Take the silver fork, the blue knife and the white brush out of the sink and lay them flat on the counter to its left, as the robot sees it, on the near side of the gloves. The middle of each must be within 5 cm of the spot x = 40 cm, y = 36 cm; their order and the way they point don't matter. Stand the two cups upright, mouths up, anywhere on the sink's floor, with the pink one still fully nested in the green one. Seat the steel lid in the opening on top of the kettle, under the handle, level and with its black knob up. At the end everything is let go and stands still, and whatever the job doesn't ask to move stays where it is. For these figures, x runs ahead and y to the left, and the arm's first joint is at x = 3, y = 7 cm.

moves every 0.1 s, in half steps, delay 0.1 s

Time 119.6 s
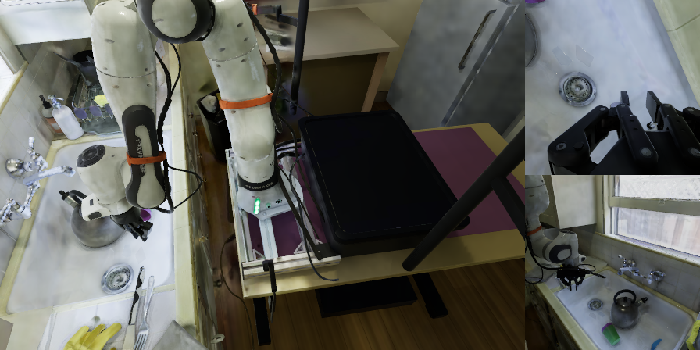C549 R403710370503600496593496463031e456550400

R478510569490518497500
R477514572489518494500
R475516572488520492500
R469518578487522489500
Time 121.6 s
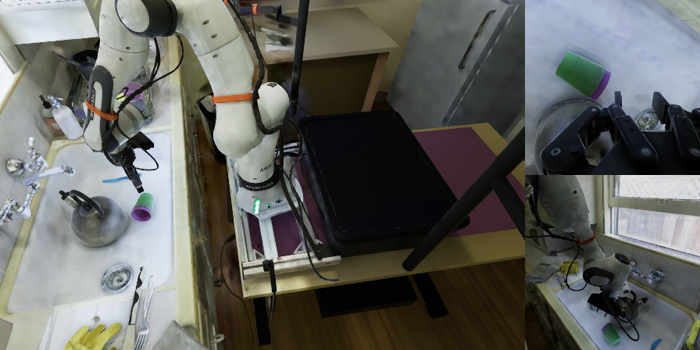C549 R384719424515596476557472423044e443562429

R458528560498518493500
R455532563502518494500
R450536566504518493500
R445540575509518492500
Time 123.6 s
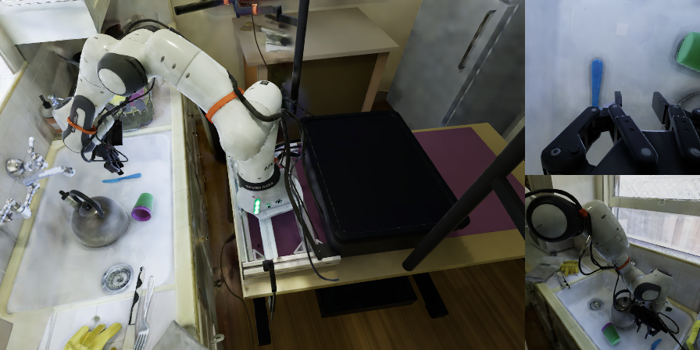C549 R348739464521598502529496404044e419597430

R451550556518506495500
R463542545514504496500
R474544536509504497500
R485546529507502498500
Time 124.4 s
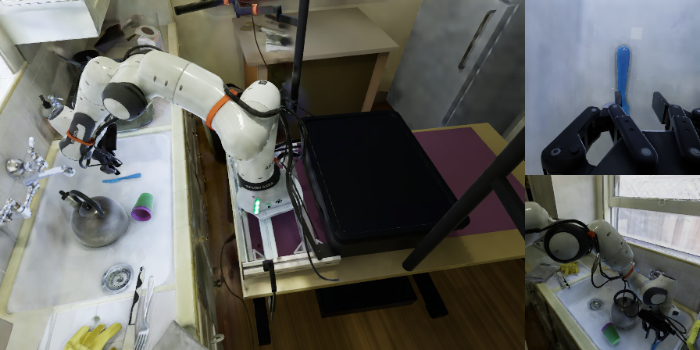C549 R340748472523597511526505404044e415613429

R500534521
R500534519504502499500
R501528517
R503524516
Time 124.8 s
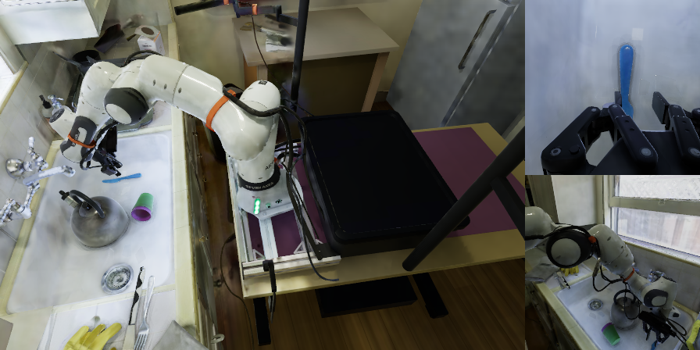C549 R339750473523597512526506403044e414617430

R502518513
R502516513
R505516512
R507516513
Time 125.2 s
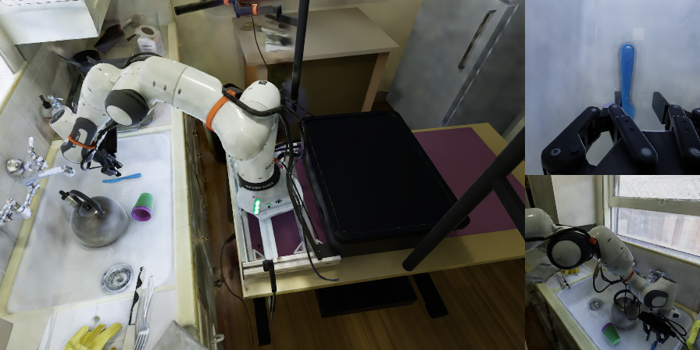C549 R339751473523596512525506403044e414618430

R507516513
R507516513
R507516513
R507516513
R507516513
R505514510
R502512507
R499506504
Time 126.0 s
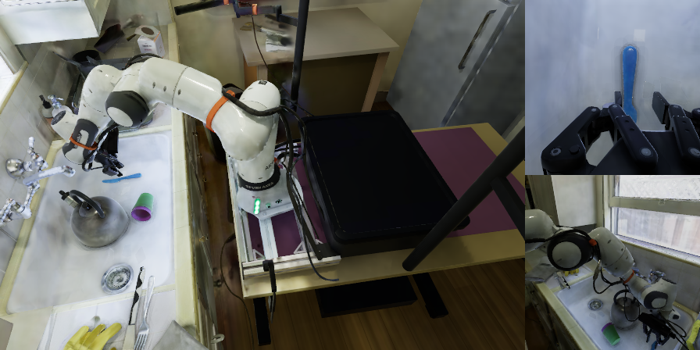C549 R340752474524596513525507403044e414619430

R497502503
hold
hold
hold
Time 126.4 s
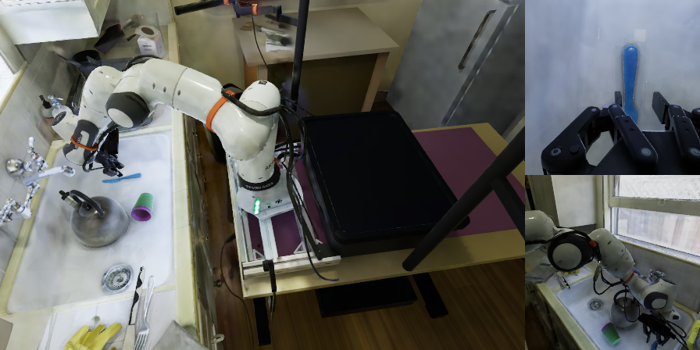C549 R339753474524596513525507404044e414620430

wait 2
R505522506
R508540509
R506540508
R505546506
R499542504
R495538503
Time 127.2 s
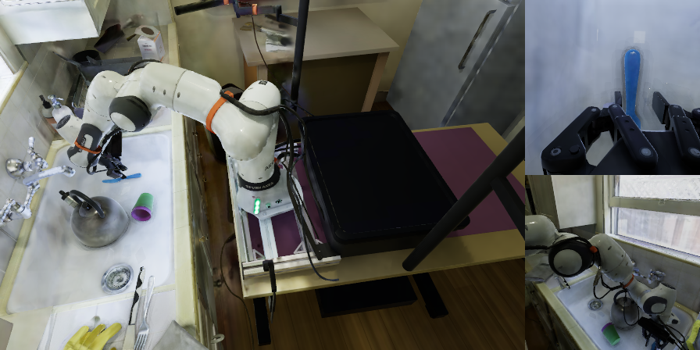C549 R342758475525596513525507403044e414624430

R492534504
R492524504
R491518503
R491512503
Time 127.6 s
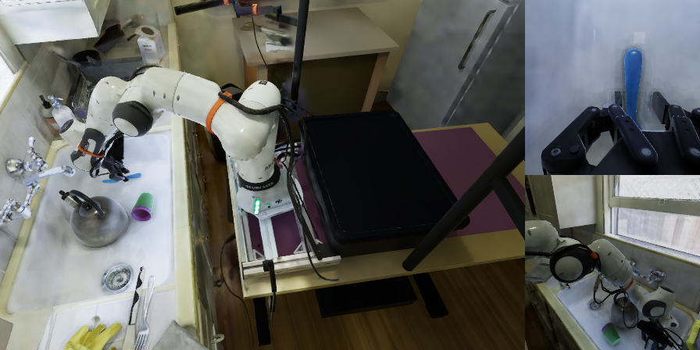C549 R342763475525596513525507403044e414628431

R491510503
R493510502
R493512502
R493514502
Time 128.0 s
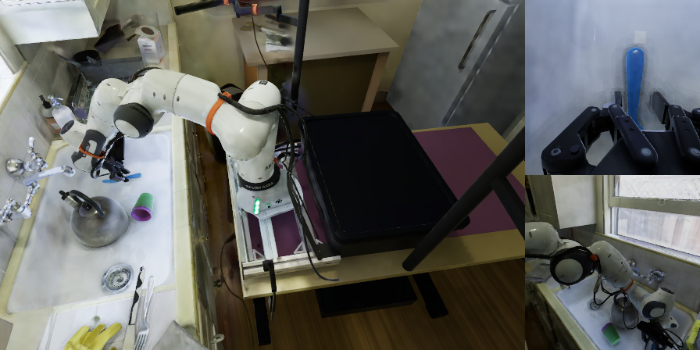C549 R342764476525596513525507403044e415630431

R493514502
R494514500
R494512500
R494514500
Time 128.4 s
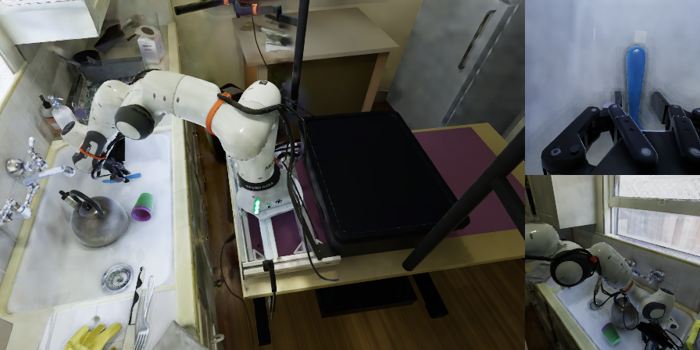C549 R342765476525596513525507403044e415631431

R494514500499500504460
R496514501499500504460
R496514499499500504460
R500516500497500501469
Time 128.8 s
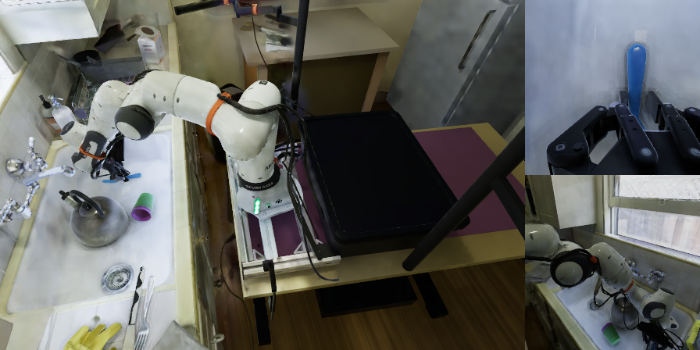C549 R341765476525596513525507403027e415631431

R500512500499500502478e503506505
R500512500499500502485
R500512500499500504485
R501512498497500503485
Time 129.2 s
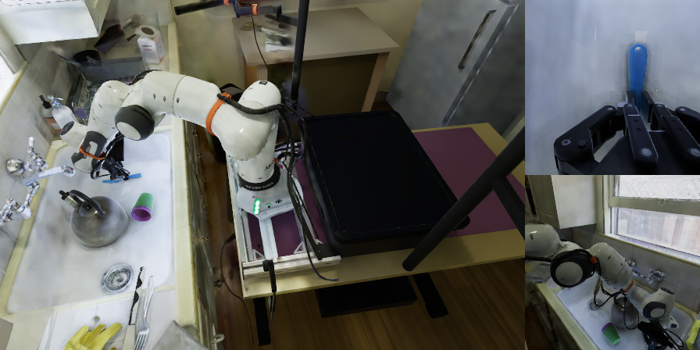C549 R341765476525596514525507404015e415631431

R501512498
R501512498
R501512498
R501512498
R501512498
R501512498
R501512498
R501512498
R501512498
R501512498
R501512498
R501512498
R497484497
R494456494
R507424477494496505490
R524394457490494505490
R556382428484488505490
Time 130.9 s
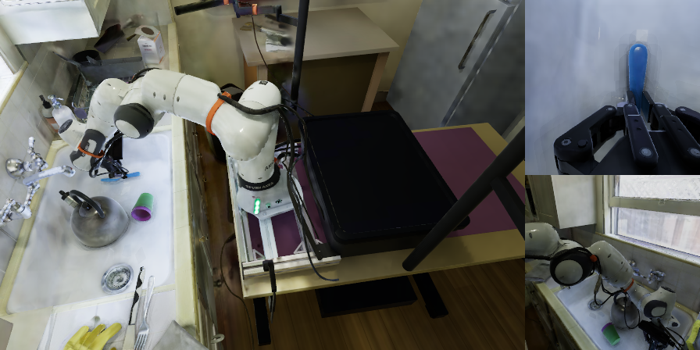C549 R340761476524596514525508404015e415628431

R587376404479482506490
R585404416482482503490
R605406407480480504490
R615406402477478505490
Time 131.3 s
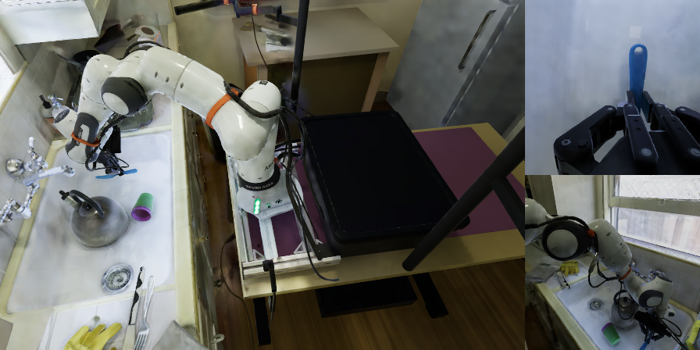C549 R344748468521597510530503405015e416608430

R594424421482482505490
R600412414481480507490
R604402409479478508490
R613394395478474510490
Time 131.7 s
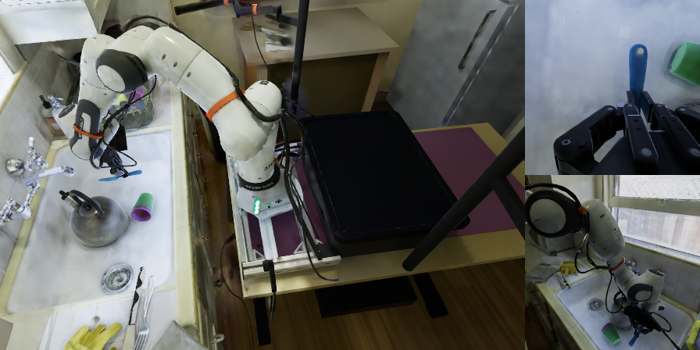C549 R354740458520598504536496407015e421592429

R594412416482480509490
R597408413482480509490
R590418415484480510490
R587424410485480508490
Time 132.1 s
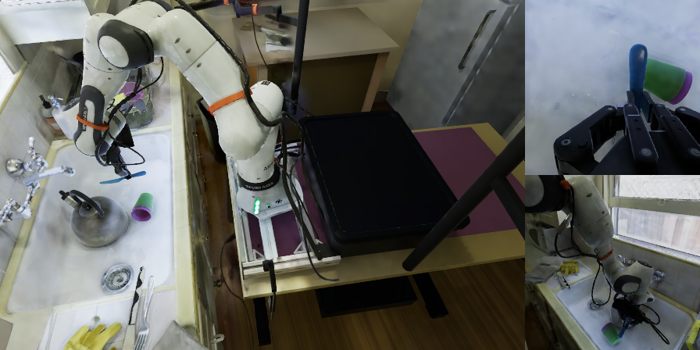C549 R365729447519598498545490411015e428577428

R585426409487480508490
R568440429489484509490
R564442430491484510490
R565444428491482508490
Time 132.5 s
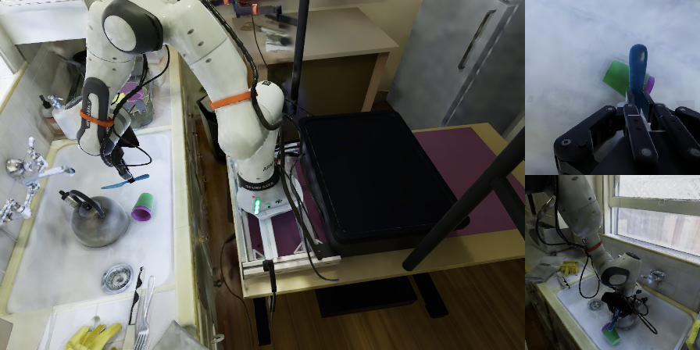C549 R373722436518598495552486416015e435568425

R569444421491482508490
R559452433493484508490
R560452431495484509490
R561452427495482509490
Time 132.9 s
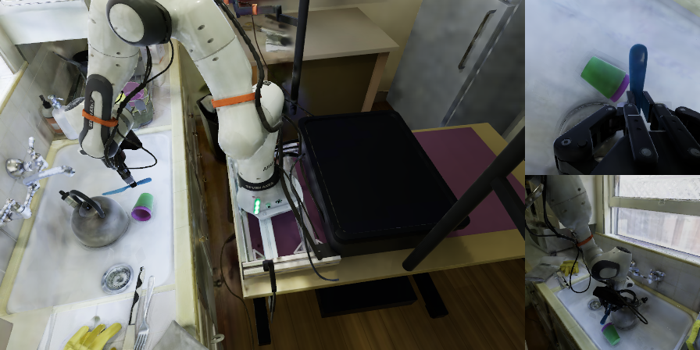C549 R379717426518598494558485420015e441562422

R564452417496478507490
R553458431498482508490
R553458426499480508490
R553460425499480508490
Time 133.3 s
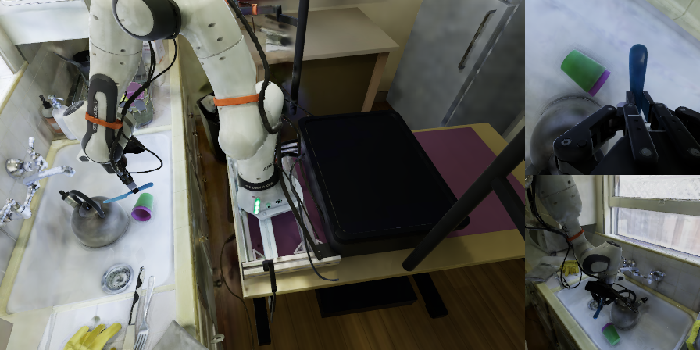C549 R384713416518598495565484425015e445558418

R558460416500478506490
R551466432500482506490
R551466430502482507490
R552466428504482508490
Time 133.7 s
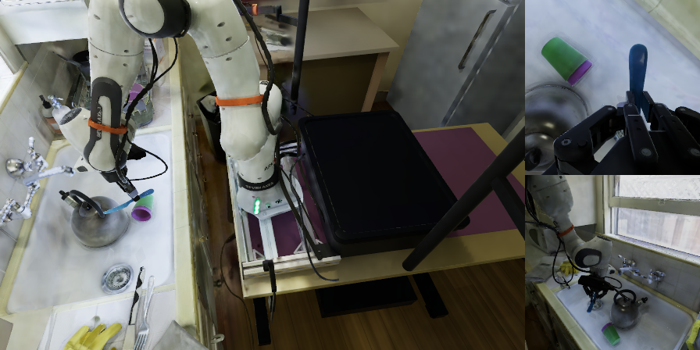C549 R389710405518598497572484432015e449554413

R555466419504480508490
R548470435504484508490
R550468434504484508490
R550468434506482508490
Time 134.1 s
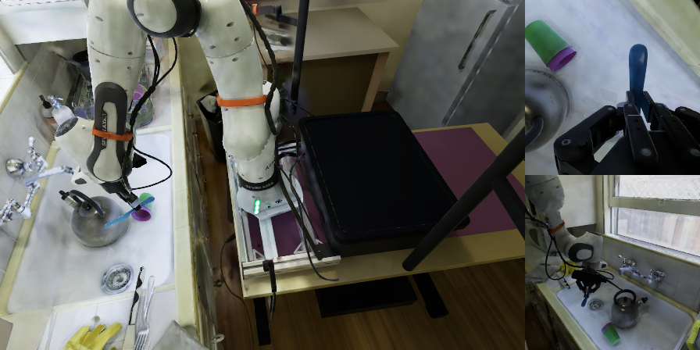C549 R394708394518598499578485439015e453552408

R554468427506480506490
R547472444506484506490
R550472442506482506490
R552472443506482506490
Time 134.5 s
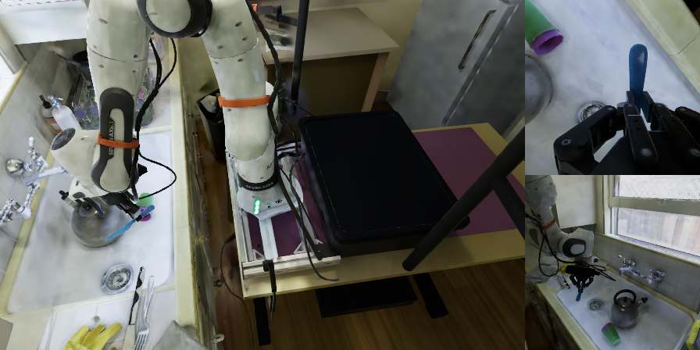C549 R398705382517598502583487446015e456550404

R557472434509478505490
R550476449509482505490
R550478447509480505490
R553480445509480505490
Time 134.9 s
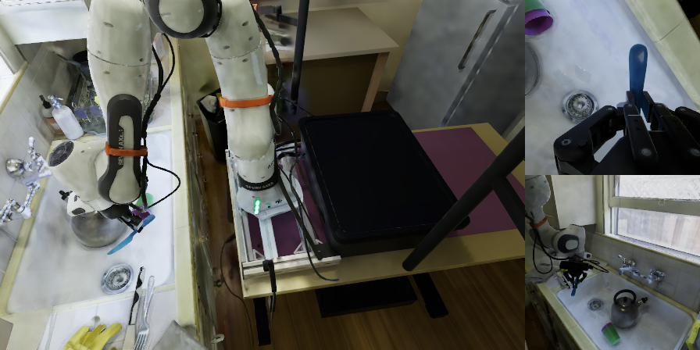C549 R402704371515599505588489454015e459549400

R555482438511476506490
R548484454509482505490
R549486451511480506490
R546490447510478507490
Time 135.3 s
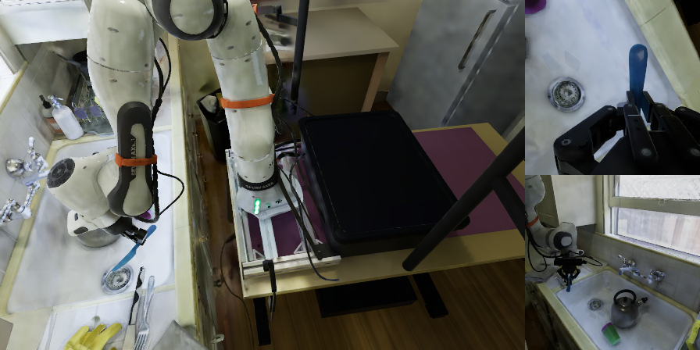C549 R408703360513599509593491463015e461549397

R547494437510474507490
R541494450508478507490
R538504445509478505490
R538512441511476506490
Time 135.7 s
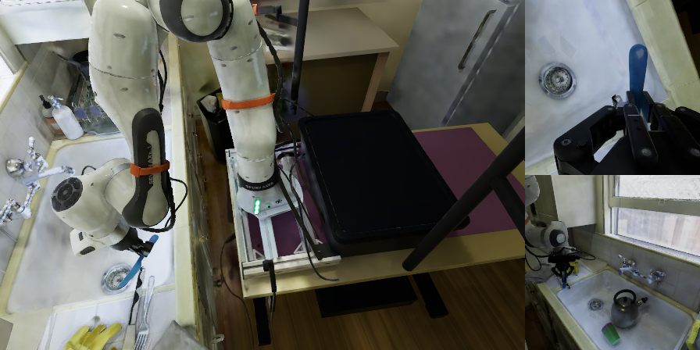C549 R413703351508599514596495474015e462549393

R539520429510472507490
R534520439509478505490
R535524436509476505490
R534526433509474505490
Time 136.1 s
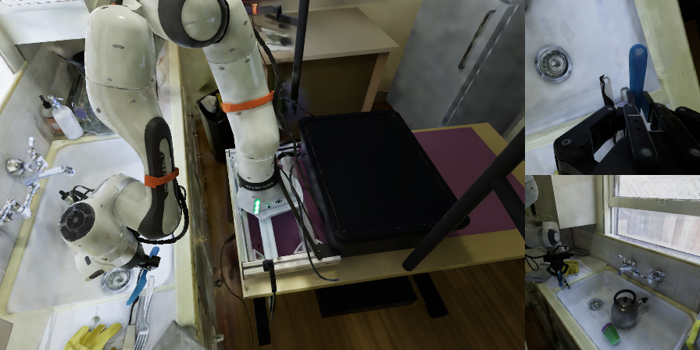C549 R417705341502598519599500486015e459551389

R536530425510472507490
R531526441509478505490
R529532448507480504490
R521534459507482504490
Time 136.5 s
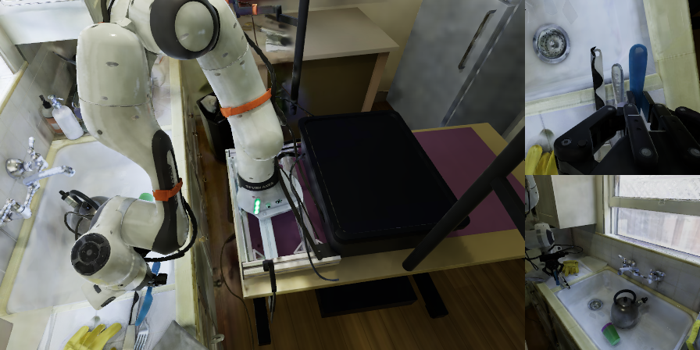C549 R421708330496597522600504499015e455554384

R519536466507484504490
R520534469507486504490
R519528474506490502490
R515524486504492501490
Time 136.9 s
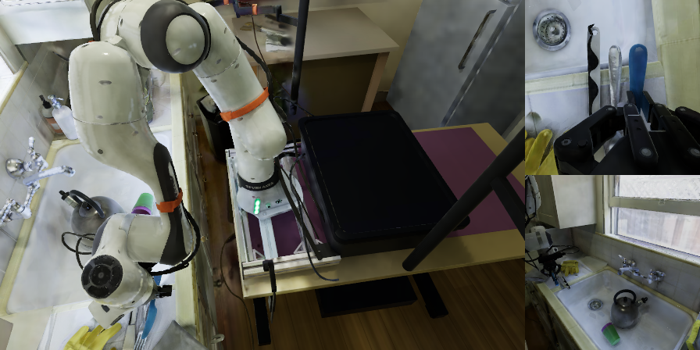C549 R423713324492597524600506506015e451558379

R510522495
R508522502
R507522504
R510522503
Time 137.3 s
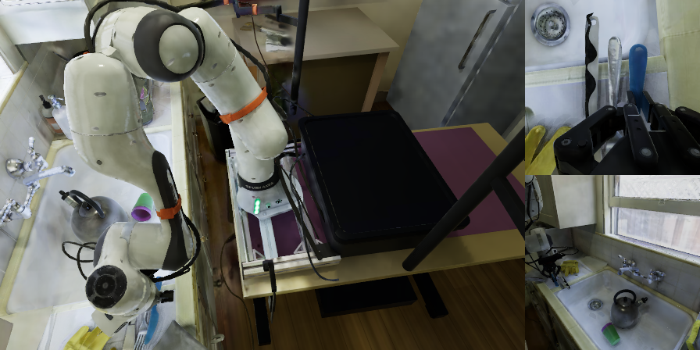C549 R423716323492596525599506508015e448561377

R513522500
R513516498
R513510498
R513504498
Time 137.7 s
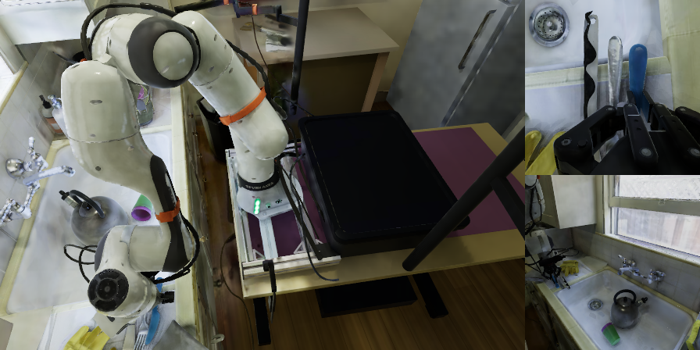C549 R423719323492596526599506508015e447563376

R513500500
R513500500
R513500500
R510500501
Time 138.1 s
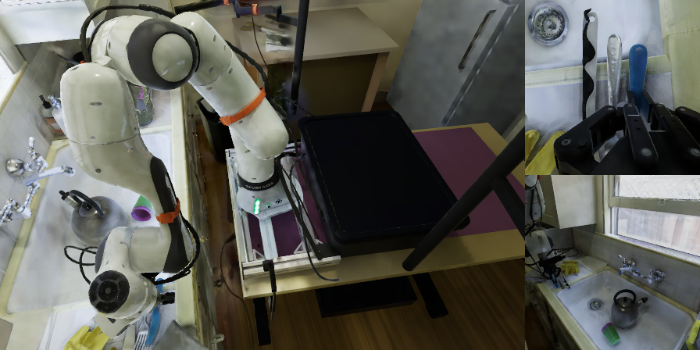C549 R423719323492596526599506509015e446563375

R510500501
R510500503
R510498501
R510498503
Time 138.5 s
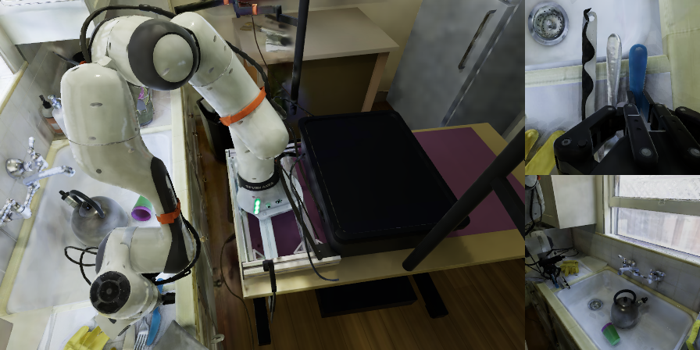C549 R424719323491596526599507509015e447563375

R508498502
R508498502
R508498502
R508498502
R508498502
R508498502
R508498502
R508498502
R503496503
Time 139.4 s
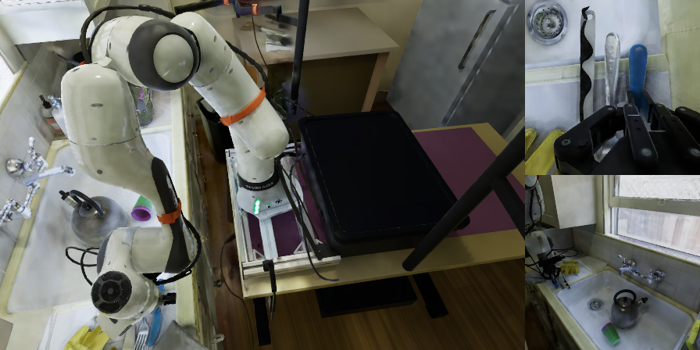C549 R424720323492596526599506509015e447563375

R501496503
R499494502
R499494502
R499494502
R499494502
R499494504
R497494503499500502514
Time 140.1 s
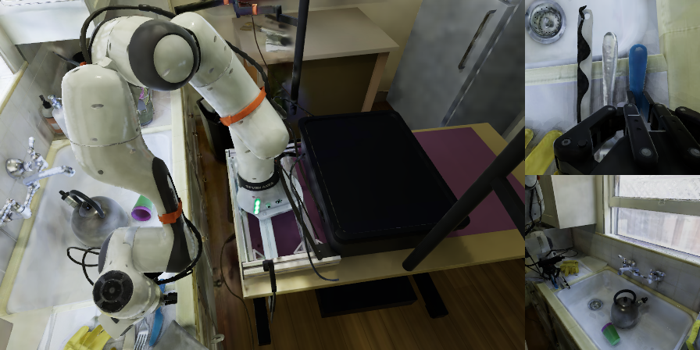C549 R425720323492596525599506509015e447563375

R497494503499500502512
R497494501499500502512
R499494502500500500505
R499496502
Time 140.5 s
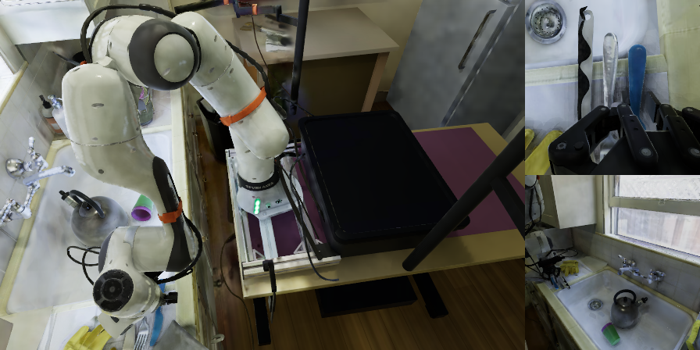C549 R425720323492596525599506509027e447563375

R499496502
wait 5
R499472502
R501446503
R488434525502500501507
R476430551504500499507
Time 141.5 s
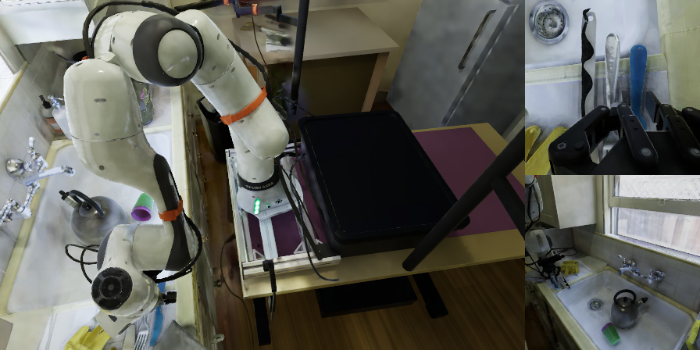C549 R424717322491597524599507509028e449561376

R471442566507498498505
R465460583509498497510
R463476589509498497510
R462486593510500495507
